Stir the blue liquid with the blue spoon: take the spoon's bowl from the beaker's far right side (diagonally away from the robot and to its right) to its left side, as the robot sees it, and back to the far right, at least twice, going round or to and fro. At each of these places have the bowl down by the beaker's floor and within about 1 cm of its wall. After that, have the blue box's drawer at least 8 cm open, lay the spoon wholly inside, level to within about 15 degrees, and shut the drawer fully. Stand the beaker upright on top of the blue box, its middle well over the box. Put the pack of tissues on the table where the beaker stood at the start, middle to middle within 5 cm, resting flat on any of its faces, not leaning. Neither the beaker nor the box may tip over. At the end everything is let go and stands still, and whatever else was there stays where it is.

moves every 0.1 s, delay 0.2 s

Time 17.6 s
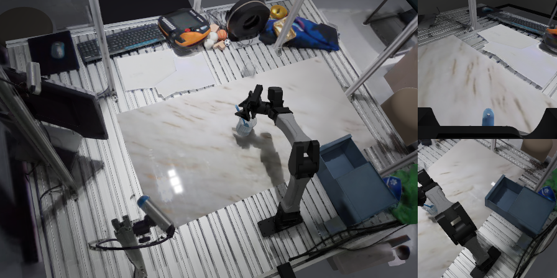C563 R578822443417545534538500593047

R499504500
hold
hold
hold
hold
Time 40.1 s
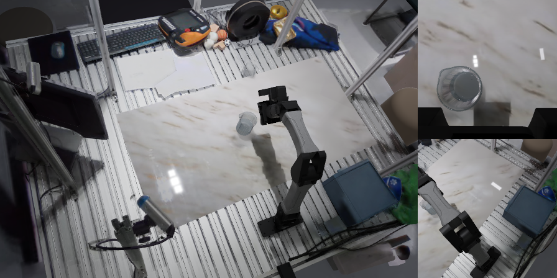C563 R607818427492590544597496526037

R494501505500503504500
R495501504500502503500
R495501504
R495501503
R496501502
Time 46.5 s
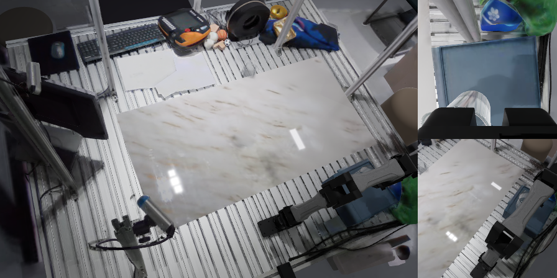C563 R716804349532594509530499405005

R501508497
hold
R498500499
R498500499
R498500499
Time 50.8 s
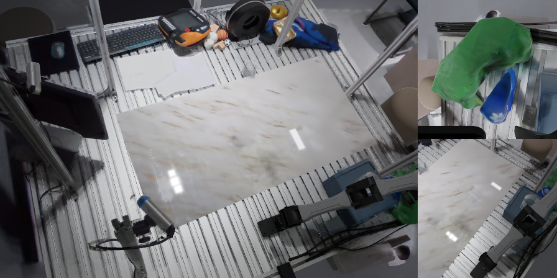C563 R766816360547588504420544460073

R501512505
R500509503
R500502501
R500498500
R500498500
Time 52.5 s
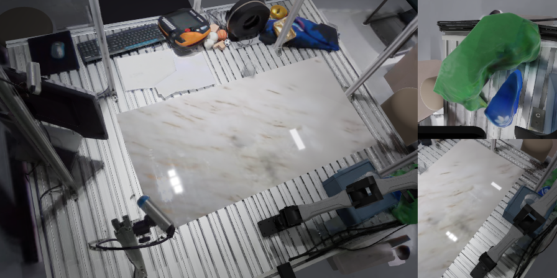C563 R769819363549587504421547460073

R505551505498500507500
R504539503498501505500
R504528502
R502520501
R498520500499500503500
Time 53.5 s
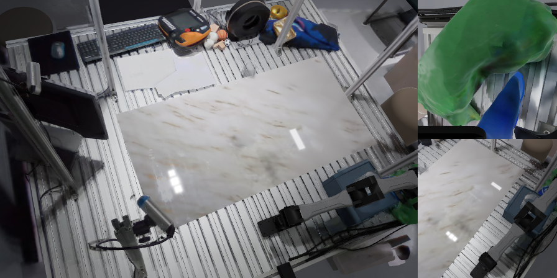C563 R772835366545589503419542459073

R497513500499500503500
R497513499499500503500
R497513500499500503500
R497512500499500503500
R497511499499500503500
R497510499
R497505499
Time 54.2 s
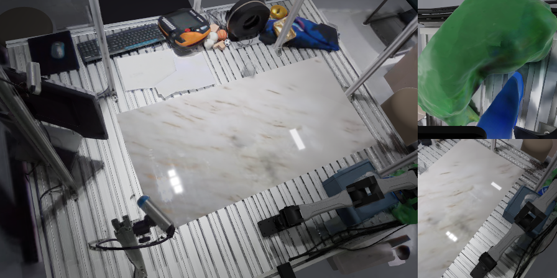C563 R772836366544590503418541460072

R499493499
R501487499
R501487499
R501487499500499498460
R501487499500499498460
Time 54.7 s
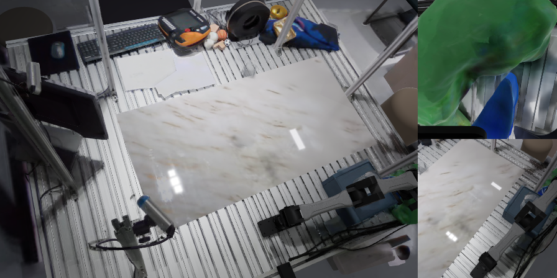C563 R771842366540592502417537460072

R503487500501499497460
R504489500501500496460
R504490500500500497460
R503491500500500497460
R503478500502500495460
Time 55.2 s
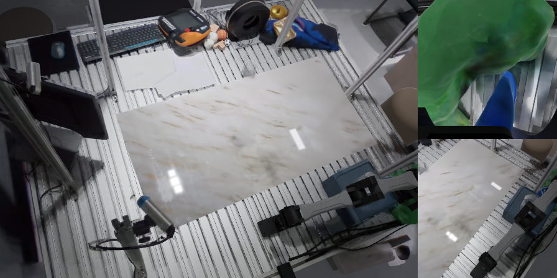C563 R770841366540592502417537459052

R503465500503500493460
R503450498504501491460
R503437497506501488460
R504424491508503486460
R504416487509503484460
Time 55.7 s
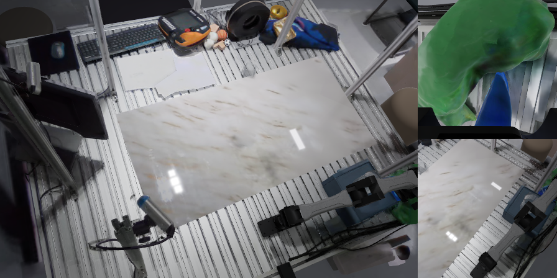C563 R771833366545589503419542459046

R499414476509505485490
R493416468508506487490
R476424464506506492490
R461432466505506497490
R448441470503505500490
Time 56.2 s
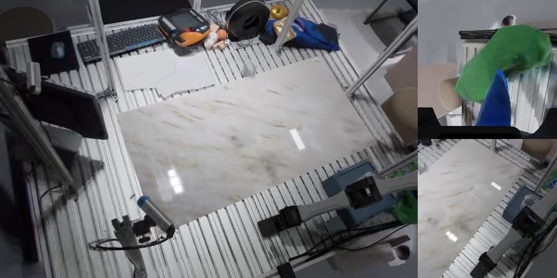C563 R770805359559580505426557465046

R443446473503504502490
R439451477502502503490
R439454480501501503490
R442463506502494501490
R446471532502488499490
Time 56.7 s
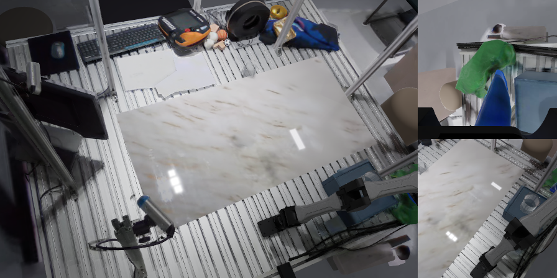C563 R747783346556583501421553469046

R449480553503482498490
R447489568503478501490
R448495568502478502490
R449498565502478502490
R447500563502478502490
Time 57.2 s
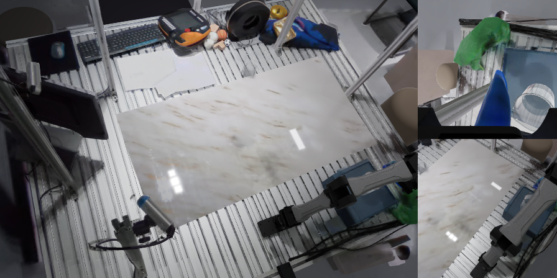C563 R723772364554583514431554452046

R446500561501478502490
R444502559501478502490
R443506556500479502490
R441511552499479502490
R441513550499480502490
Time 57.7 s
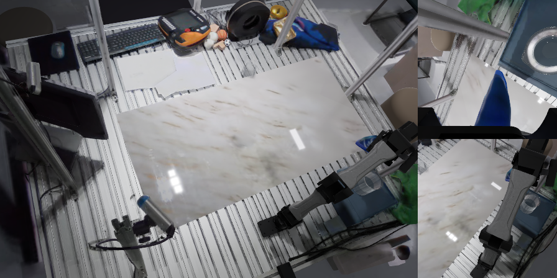C563 R703774389546584528447551432045

R440518545498481502490
R439521540497481501490
R438525536496482501490
R437527533495483501490
R437528531495484502490
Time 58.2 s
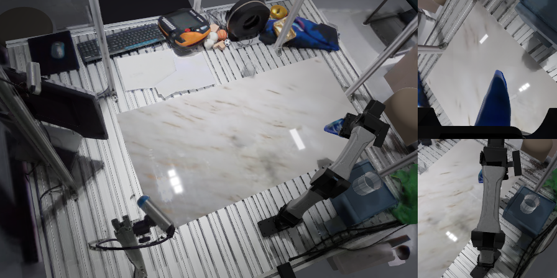C563 R677782410533587537472546416045

R438530531495484502490
R439535531494485502490
R439542532492485502490
R437550530491485502490
R437552527491485502490
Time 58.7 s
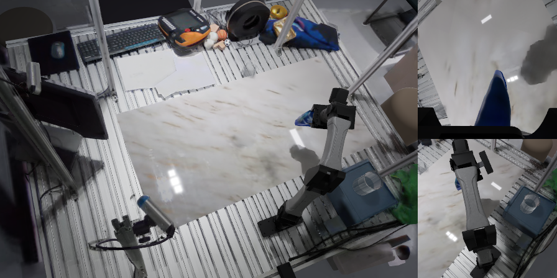C563 R646793424520590540500540409045

R436552522491485502490
R435551519492486501490
R434552515492486501490
R433554511492486500490
R435555508493487500490
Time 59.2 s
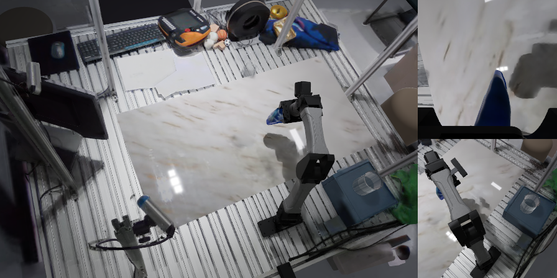C563 R621808433511592537522534409045

R437555506493487500490
R447549503493490500490
R457543503494492499490
R475528503496497500490
R488516505
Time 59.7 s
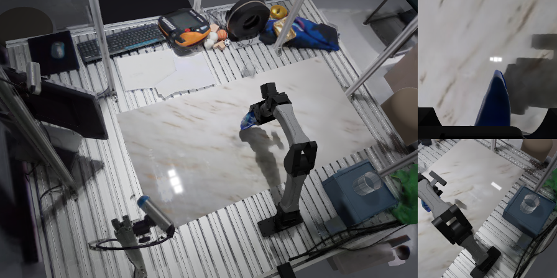C563 R593827435504595532543527414045

R496506506
R498504507
R498505507
R498504507
R498504506
R499503504
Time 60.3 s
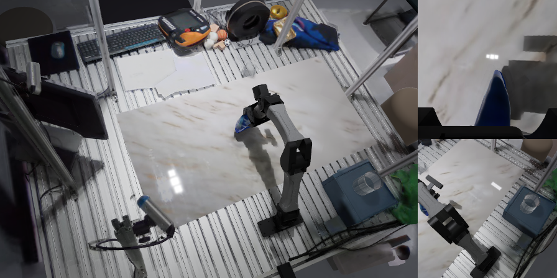C563 R591830435504595530545525414045

R499500503
R499498502
R499498502
hold
hold
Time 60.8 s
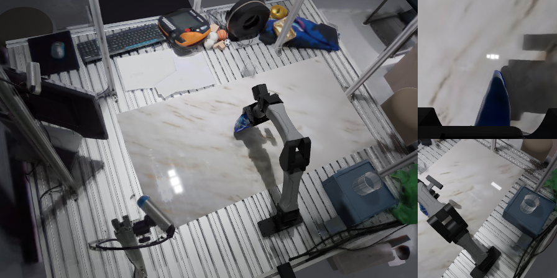C563 R590830436504595530543526414045

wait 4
R500507499495499498490
R500514498489499497490
R499521498485499496490
R499525498484500496490
R498522500490500497490
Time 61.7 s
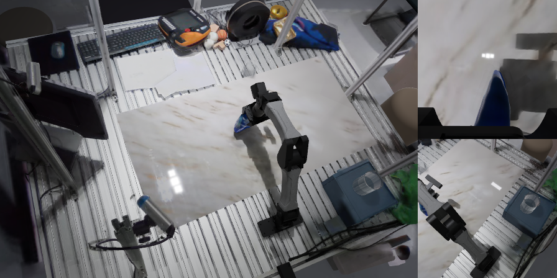C563 R590833436506597523544518412044

R498517500496499499490
R499507498
R499502498
R500503494498499500531
R500503494498499500531
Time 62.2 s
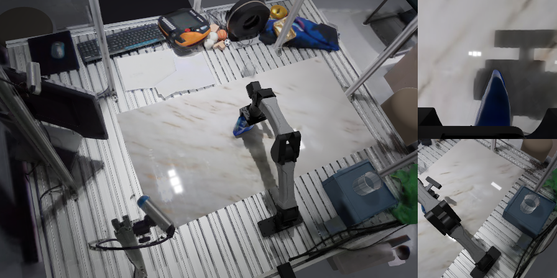C563 R590840437509599513544508410044

R500503494498499500529
R500503494498499500508
R500503494
R500503494
R500501496
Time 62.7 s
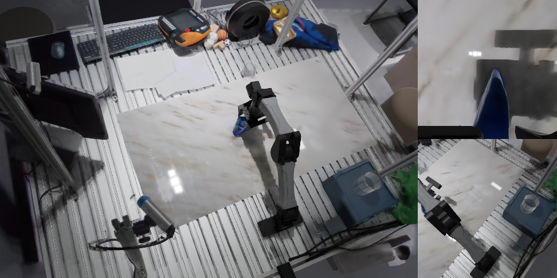C563 R590840437509599513544508410075

R500486498503500501500
R500473499506500501500
R500455497510500503500
R501439497514500504500
R503429490517500505500
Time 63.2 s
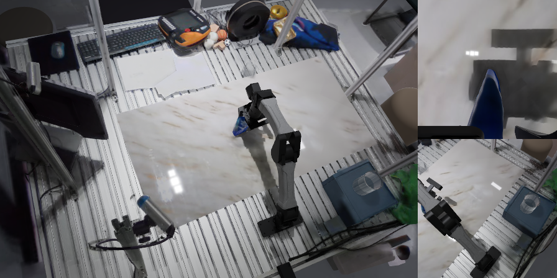C563 R590839435509599513544507410075

R505428483517500505500
R506439480514500504500
R506451483511500503500
R504472490507500502500
R502488495
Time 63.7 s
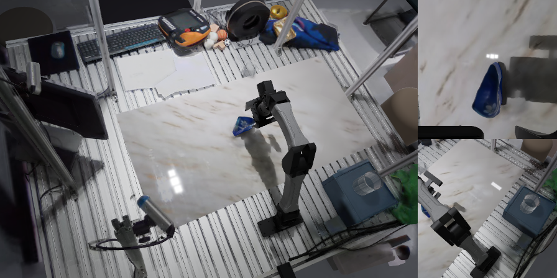C563 R592813430503594533543529414075

R501497498
R501497498
R501496499
R501495499
R501495499
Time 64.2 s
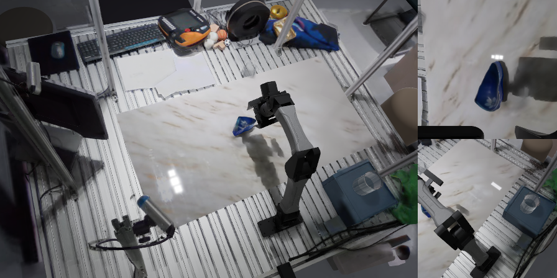C563 R592812429503594535543530415075

R501495499
R501495500
R501497500
hold
hold
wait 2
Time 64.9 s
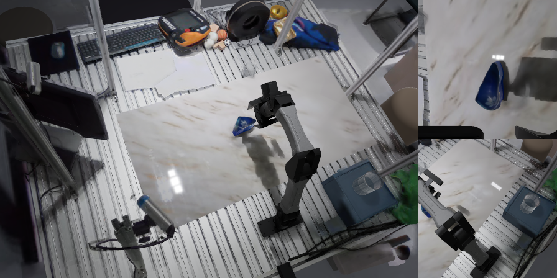C563 R592810428503593536543531415075

hold
hold
hold
hold
hold
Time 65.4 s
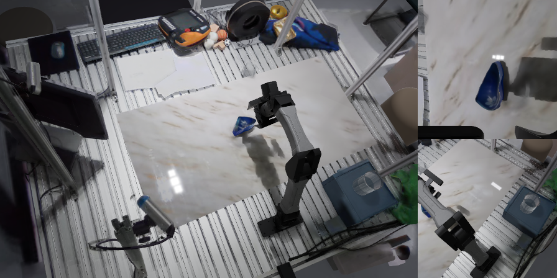C563 R592810429503593536543531415075

hold
hold
hold
hold
hold
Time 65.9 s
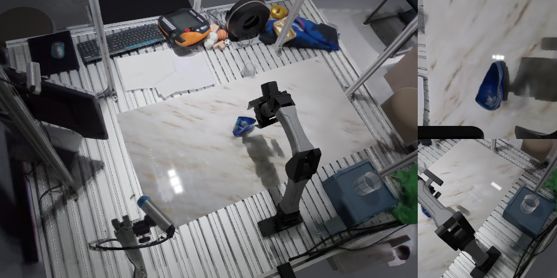C563 R592810429503593536543531415075

done
